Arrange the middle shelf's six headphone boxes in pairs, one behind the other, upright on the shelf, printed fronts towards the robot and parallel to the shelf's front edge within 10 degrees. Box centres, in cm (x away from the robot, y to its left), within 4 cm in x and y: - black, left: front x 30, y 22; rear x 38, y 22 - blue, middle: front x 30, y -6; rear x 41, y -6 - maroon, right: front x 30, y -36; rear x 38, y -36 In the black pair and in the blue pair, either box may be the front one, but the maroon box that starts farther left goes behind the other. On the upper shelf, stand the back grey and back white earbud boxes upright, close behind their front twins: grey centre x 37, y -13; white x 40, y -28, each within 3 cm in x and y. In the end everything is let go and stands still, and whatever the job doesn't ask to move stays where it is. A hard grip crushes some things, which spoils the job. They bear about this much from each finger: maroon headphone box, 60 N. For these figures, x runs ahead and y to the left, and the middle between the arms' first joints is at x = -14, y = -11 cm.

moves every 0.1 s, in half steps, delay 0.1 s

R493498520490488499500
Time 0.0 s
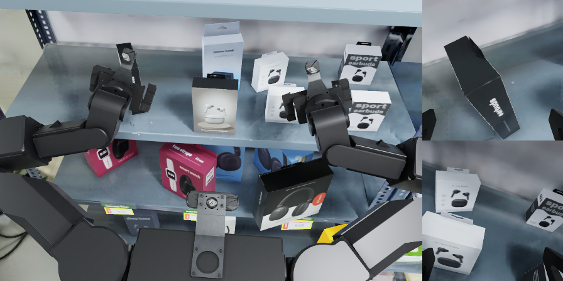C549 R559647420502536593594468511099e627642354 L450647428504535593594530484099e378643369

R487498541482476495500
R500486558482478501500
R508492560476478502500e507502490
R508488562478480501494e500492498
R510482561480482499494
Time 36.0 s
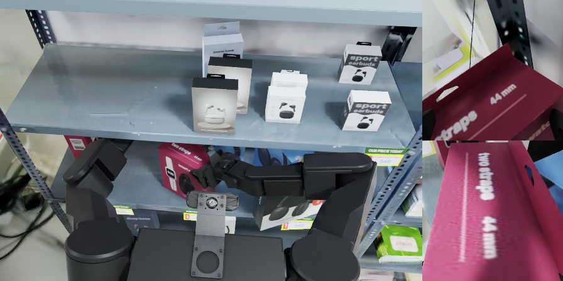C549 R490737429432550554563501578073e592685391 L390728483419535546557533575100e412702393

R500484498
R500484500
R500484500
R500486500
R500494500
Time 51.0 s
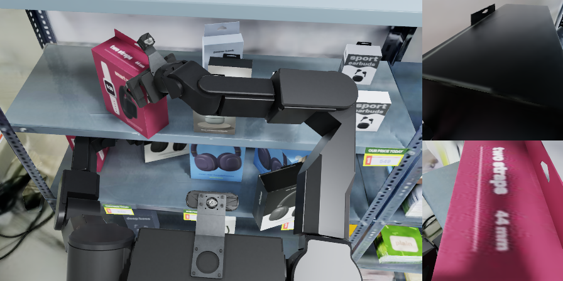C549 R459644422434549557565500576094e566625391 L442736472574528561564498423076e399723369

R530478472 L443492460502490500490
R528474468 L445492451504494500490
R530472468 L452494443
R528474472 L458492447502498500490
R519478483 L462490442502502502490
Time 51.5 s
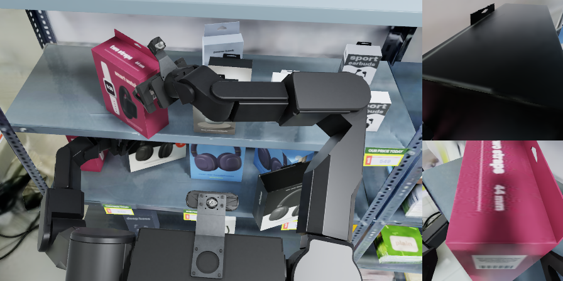C549 R465642416433549556565500576094e570624389 L429736460571528564567498426075e391725356

R509482491 L468494434502506502490
R506482496 L468494436504506502490
R506482496 L468494436504506500490
R506482496 L470494432502508498490
R506482496 L472492434502508500490
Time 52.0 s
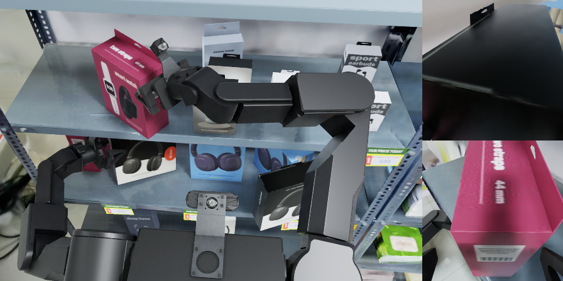C549 R465641415433548556565500576094e571623389 L422736444575527560563498422075e384724343

R506486500 L470492440
R504494502 L477494447502504502490
L483492455502506500490
L486494465
L488496471502504500490
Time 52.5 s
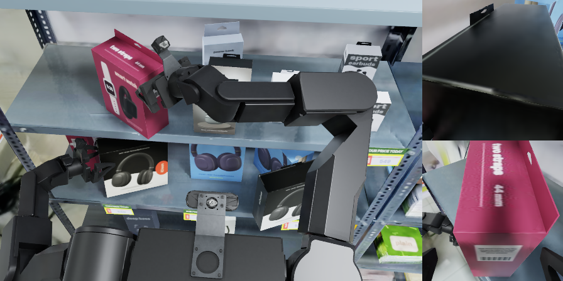C549 R466640415433548557565500576094e572623388 L417736435577528558560499420075e379722335

L490492475
L493498482
L495504486
L495508488
L497512488
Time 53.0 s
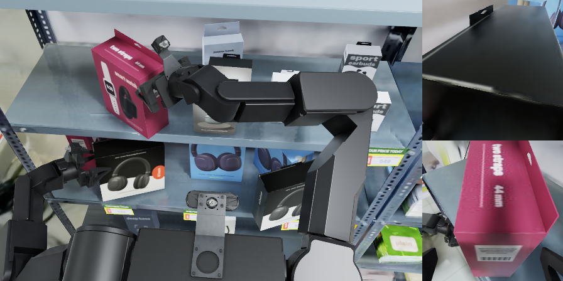C549 R466640415433548557565500576094e572623388 L415736431578527557559500419075e378721332

L497516488500502498490
L499516490e496496494
L500514496e496496494
L498516494
L498516494
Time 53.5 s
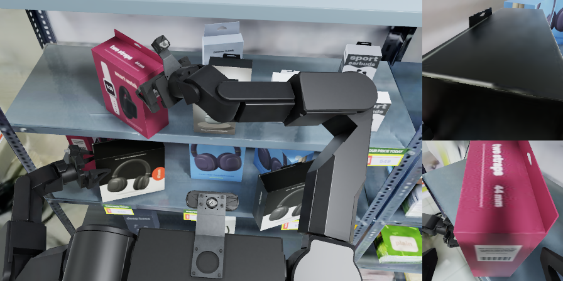C549 R466640415433548557565500576094e572623388 L415736430579524556557501418074e378721332

L496516494
L496514494
L496514494
L498512496
L500510498
L500506498
L500506498
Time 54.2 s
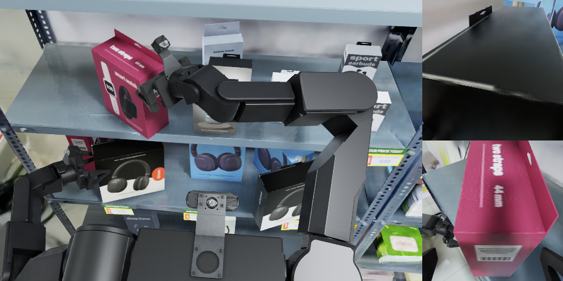C549 R466640415433548557565500576094e572623388 L415737430579525556557501418074e378721331

L500506498
hold
hold
hold
hold
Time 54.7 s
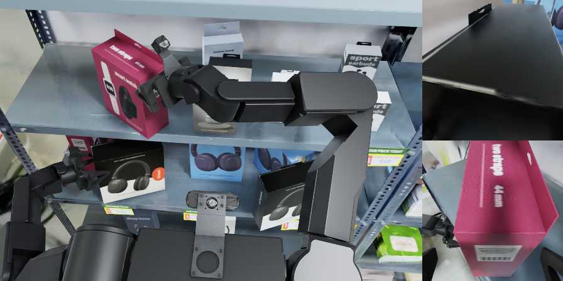C549 R466640415433548557565500576094e574623388 L415737429579525555557500418074e378721331

R527502486502498500500 L502498502500500500514
R554502474504496502500 L502498502500500500512
R572504465506494502500 L502498502500500500511
R542508473 L502496500
R536514472502494500500 L502496500502500500514
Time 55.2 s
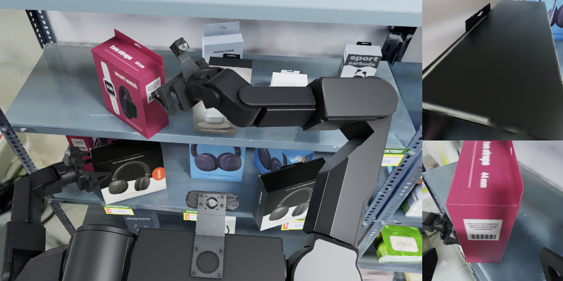C549 R478639411432545558564498577094e586625383 L415738429579526556558500418088e378720331

R548512467502492502500 L502496500500500500514
R568514462504492502500 L502498500500500500508e492488499
R547514483 Le490486499
R538520475500496500500 L481500483500494502500
R546522469500494502500 L464496472502488500500
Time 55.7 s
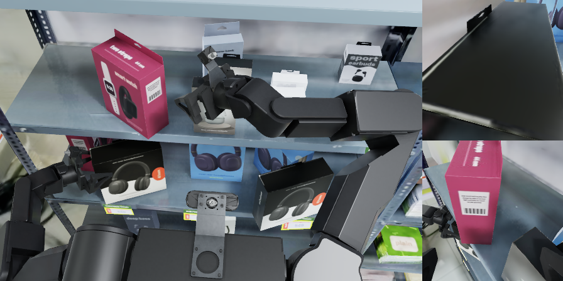C549 R490639405429541557561496579094e600630377 L413739428577526558560499420098e377720327

R566524468500494504500e574550471 L458496467502486498500
R571530475498498506500e574558467 L476500471504480500500
R562538474498498506500 L498506470506476500500
R558538474498498504500 L518514465506480498500
R559542478494502506500 L532522466503478492500
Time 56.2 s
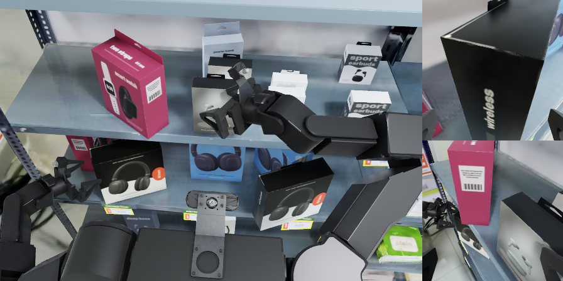C549 R506644399427537557561499579094e615640368 L407742421564526573575501434098e379723313

R559546482493504509500 L530522468504476494500
R555552482492504507500 L528516466506478496500
R555554486493506509500 L528514468506478496500
R551558487491506509500 L526516468506476496500
R555566488487508509500 L526516468506474496500
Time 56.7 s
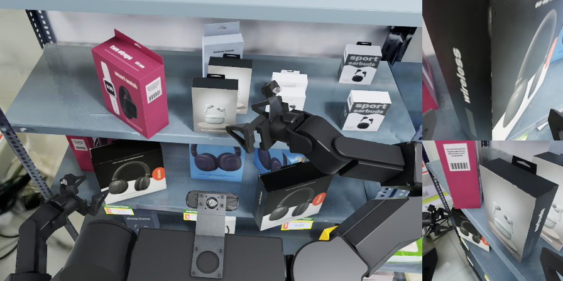C549 R521654397427534559565508575094e628651354 L410748414546525585588501453098e392734298

R553564489489510511500 L530520474506476496500
R553562489489510511500 L535518480506476496500
R551566489487508509500 L535518484506476494500
R532544494490506505500 L527506488506486494500
R534546494490508505500 L534514500504486496500
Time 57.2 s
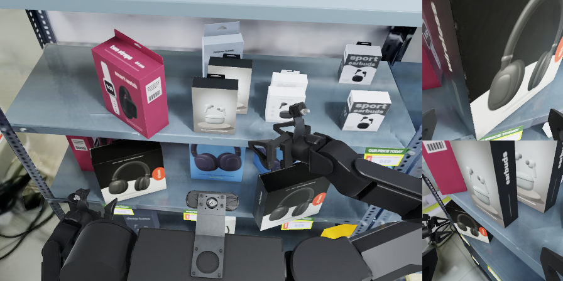C549 R533665396429531563570519569094e637660336 L414755410529525593595501470098e408743289

R535550490491506509500 L537522514502480500500
R558572492485512509500 L563530516503478492500
R538552496488508505500 L557514512505490492500
R534552498488508505500 L550506525506488494500
R538552498489508509500 L546514535504482500500
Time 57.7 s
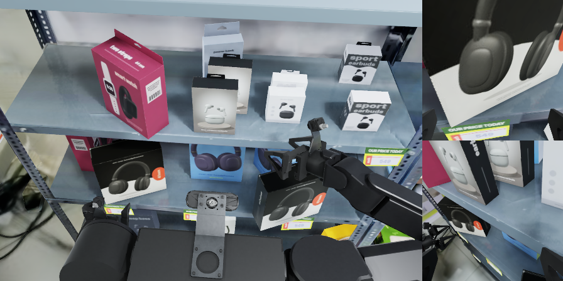C549 R540672394429528565570526566094e640661322 L421764410515528595599502484098e422749288

R562574500483514509500 L573524539506480494500
R547552507488512505500 L566518528505490492500
R544554505486512505500 L528500528504496494500
R546556501489508511500 L496496534
R566576500483514509500 L493492545
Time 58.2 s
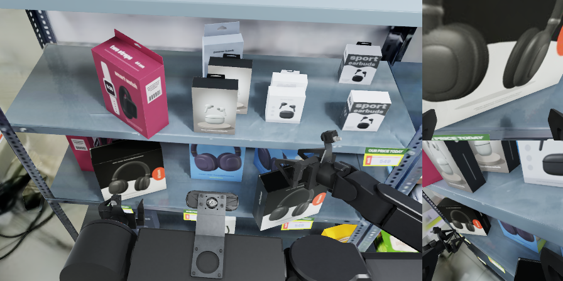C549 R552684393431527568572538558094e641658310 L431767418507526596600499493098e433753293

R553556507486514503500 L494494532
R542552503488510505500 L492496531
R546556497489510509500 L492498535
R568580498480516507500 L491494545
R548554501488510503500 L494494532
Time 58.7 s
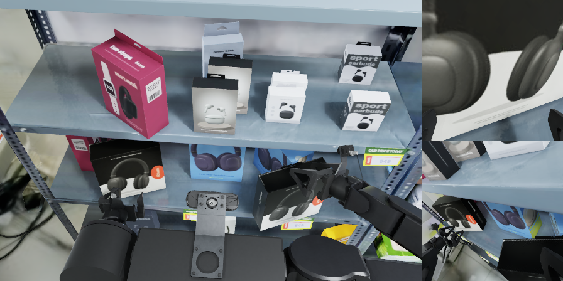C549 R562693392435527571573546550094e640654304 L429767423507526596600499493098e432755299

R544554503488510505500 L496494532
R548558503489510511500 L496498536
R566578502483514511500 L495496544
R569578510483516513495 L495494544
R565576514485514515495 L495496544
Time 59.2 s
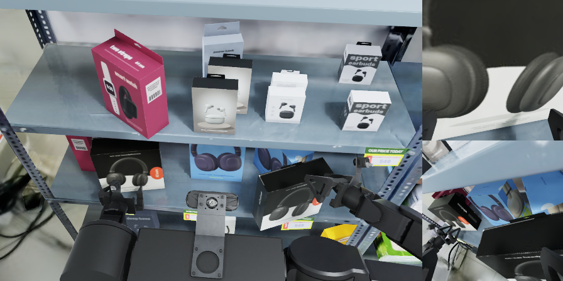C549 R574704394438524574571558541092e640653304 L428767430507526596600499493098e431756307

R561576516485512515500 L495496544
R560576524485514517490 L497496544
R552576531487512519490 L499496544
R548574529487510517495 L501496542
R535560518489508509500 L500496532
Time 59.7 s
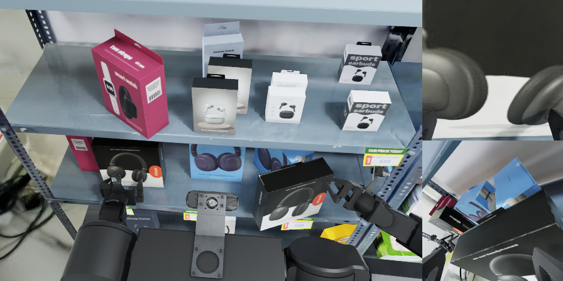C549 R586714400441519578564570531080e641656309 L427767438507526596600499493098e430756314

R529552512490506507491 L500496526
R521544511493504512491 L500496526
R523550513491504511494 L500494526
R519548509490504507500 L502494524
R516540505492504505500 L501494522
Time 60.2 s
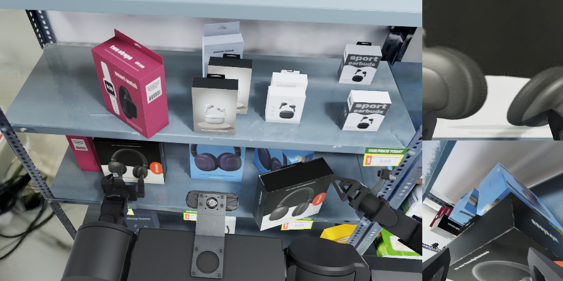C549 R593720404443517580559576526071e641661314 L427767442507526596600499493098e430756318

R508538501492502507500 L501494520
R506536502492502505500 L499494518
R506536502492502505500 L499494518
R506534500492500505500 L499494518
R506536500492500505500 L499494518
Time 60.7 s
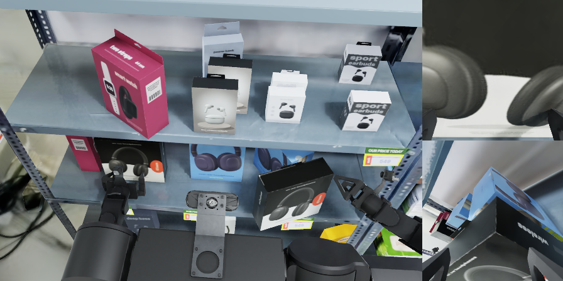C549 R595722406444515581557579524071e641662316 L428767443507526596600499493098e429756319

R504532498494502502500 L499492516
R498528494494500500500 L499492514
R493524492494498500500 L499492512
R493524492494498500500 L499492512
R495524492 L499492510
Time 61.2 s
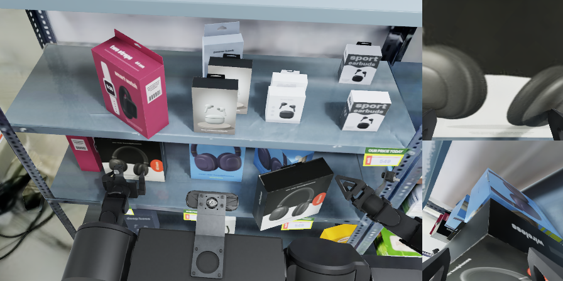C549 R596723406444515581556579524071e641663317 L428767444507526596600499493098e429756320

R496524494 L499494508
R496518494 L498494504
R498510498 L498496504
R498504498 L500496502
hold
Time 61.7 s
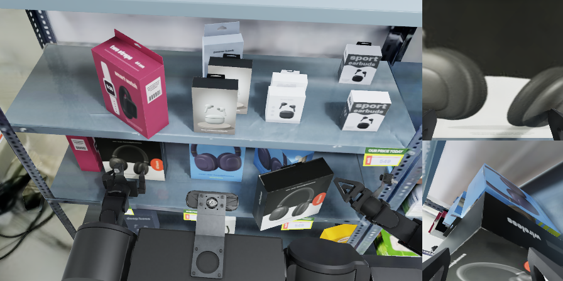C549 R595726406444517581556580522071e641664318 L427767445507526596600500493098e427755321

hold
hold
Le470492498
Le442484500
L502502496e424476497
L500508494e426472501
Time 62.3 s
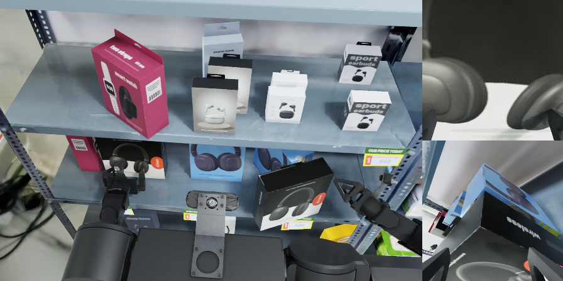C549 R595726406444517581556580522071e641664318 L426764447506524597600501494098e421753323

L507516490e424468501
L505514490e418462507
L500508494e415456516
L498502496e415452522
L500504496e418448527
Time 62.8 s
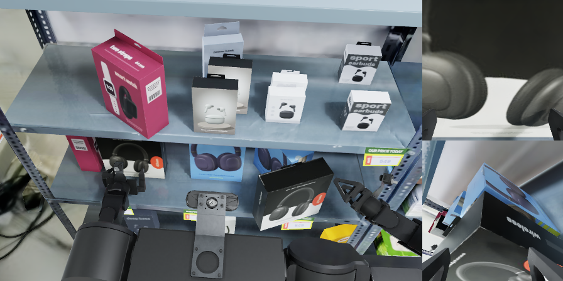C549 R595726406444517581556580522071e641664318 L427766446507525597600500493098e405746326

L500504498e422446535
L498506496e424442539
L496498500e429438547
L494496500e433436550
L494506496e439434550
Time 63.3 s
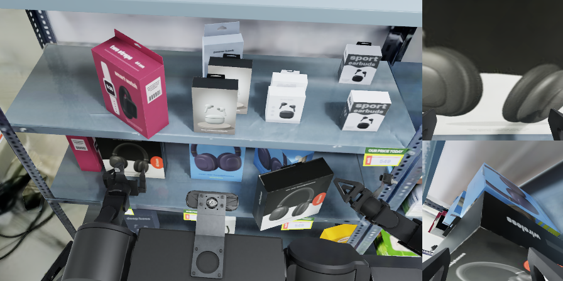C549 R595726406444517581556580522071e641664318 L428765446507524597600500492098e392735333

L491514493e445434552
L490512493e449432555
L488508495e454428559
L488506495e460430559
L488508493
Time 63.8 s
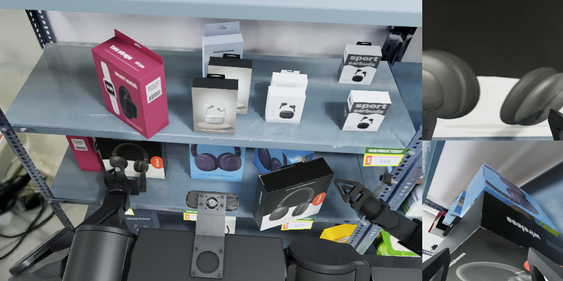C549 R595726406444517581556580522071e641664318 L429766446508524597600499492098e385726341

L487510491
L486510493
L490508495
L490500501
L494496502
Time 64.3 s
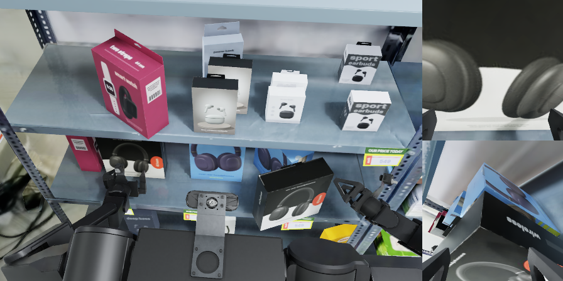C549 R595726406444517581556580522071e641664318 L427767445507525597600500493098e383722345

hold
hold
hold
hold
hold
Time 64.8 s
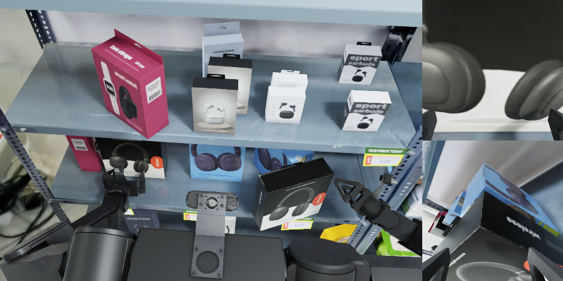C549 R595726406444517581556580522071e641664318 L427767445506526596600500493098e381720344

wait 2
L508490473500506494500
L516482445499512490500
L519476427497516490500
L512498443496510494500
L531484460495508488500
L550476463493506480500
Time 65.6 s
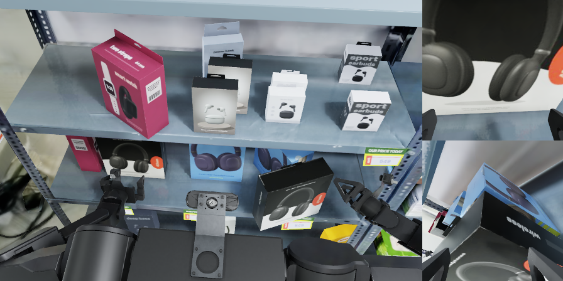C549 R595726406444517581556580522071e641664318 L433760435517525595598490485098e377716339

L561470450492508476500
L538484463495506484500
L538482469493504484500
L542478469491502481500
L561468458492506476500
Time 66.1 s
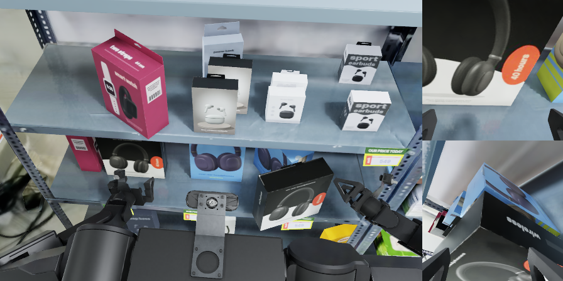C549 R595726406444517581556580522071e641664318 L442754428524527593595476482098e376717337

L550480467493504482500
L550482469493504480500
L562478466490504475500
L575472457490506471500
L560480468493506478500
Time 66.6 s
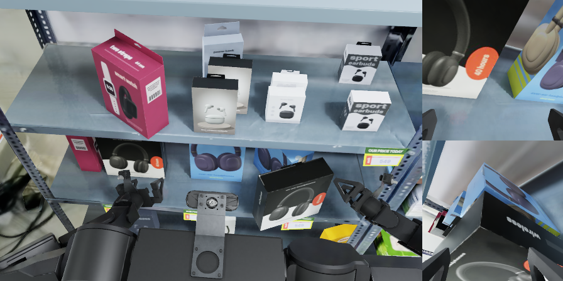C549 R595726406444517581556580522071e641664318 L455747420533529590589458481098e378720335

L554478470493504480500
L556478466490502477500
L575466459492506468500
L558478468494506476500
L550480471493504480500
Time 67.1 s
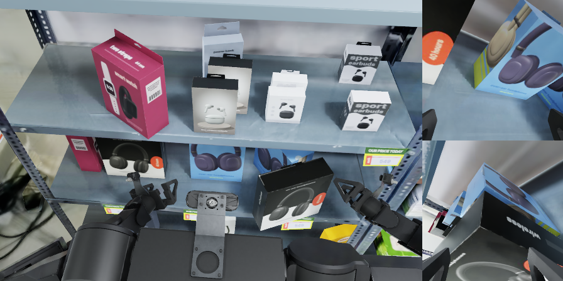C549 R595726406444517581556580522071e641664318 L466741414541527587580444480098e382725335

L556478468491502479500
L575466459492506472500
L560476468493506478500
L554484470493504482500
L562484468493504482500
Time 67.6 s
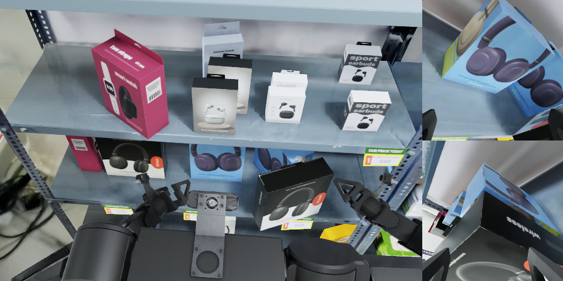C549 R595726406444517581556580522071e641664318 L477736407546528585572432483098e390733335

L584474460494508476500
L560478472497508482500
L555482478497506488495
L563484476497504490495
L588472468499508484500
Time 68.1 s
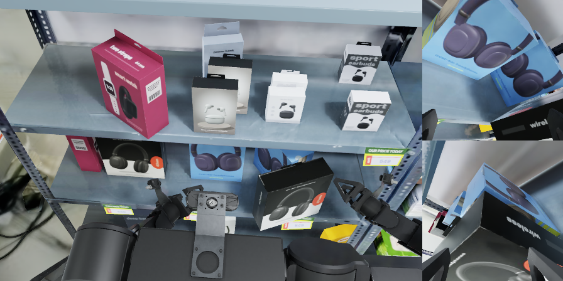C549 R595726406444517581556580522071e641664318 L489734401551527582565426484093e398740337

L565476478501508486500
L557482482501506492495
L563488482502504496495
L588480472501510490500
L565486482499508492500
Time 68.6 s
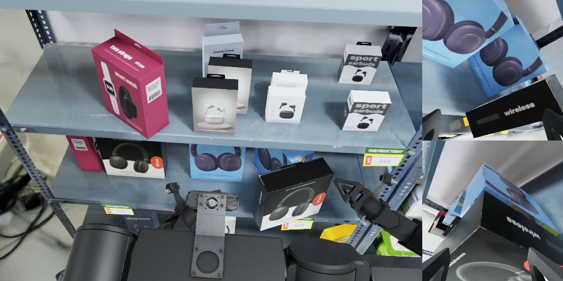C549 R595726406444517581556580522071e641664318 L506730395558523578559422479088e412746342

L557492486500504496494
L565492484502504496494e571524509
L591488474501510492500e589526512
L565498482500506496500
L559500486500504500494
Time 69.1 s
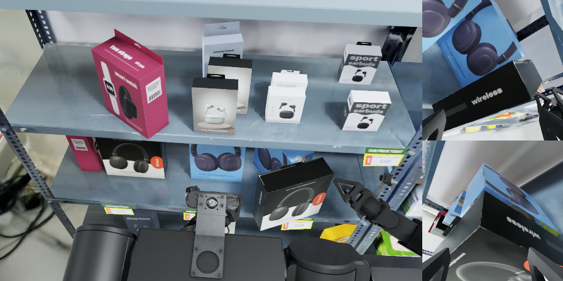C549 R595726406444517581556580522071e641664318 L519727390563520575555420475082e427751346

L567498486500504500494
L585490478500508494500
L565492486502506496500
L550498491502504500495
L546500493502502500495
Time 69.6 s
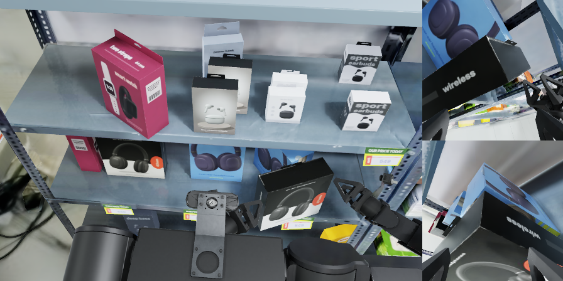C549 R595726406444517581556580522071e641664318 L531726386566519572553420472074e438752348

L548494491
L542496491500502498500
L534496494
L528498498
L528496496500502498500
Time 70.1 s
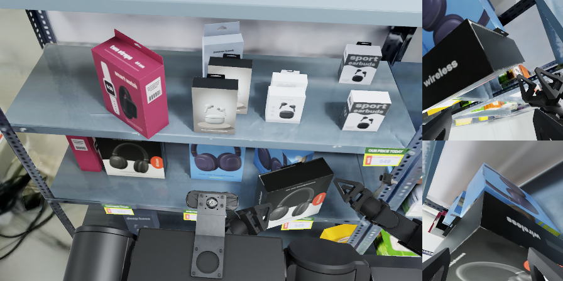C549 R595726406444517581556580522071e641664318 L538726384568518571552420471071e444753349

L528496496
L526496498
L530496496
L524494498
L516498501
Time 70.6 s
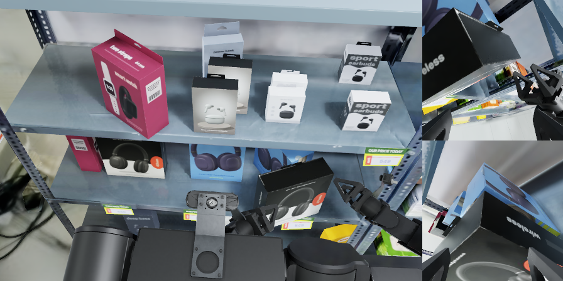C549 R595726406444517581556580522071e641664318 L542725383569518570551419471071e448753350

L510498501
L510496501
L510496501
L510496501
L510498501
L506500502
